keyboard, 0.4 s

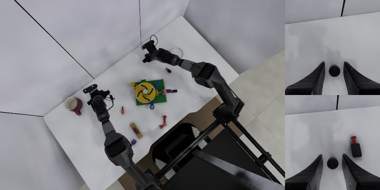R 43 984 468, -28 87 41, 83 0 56, 32. L -280 984 202, -26 87 43, 86 0 52, 31. Camera 1022, 0 98 20, 100 0 0

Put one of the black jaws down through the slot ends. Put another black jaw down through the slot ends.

R> a1 x25 L> x25
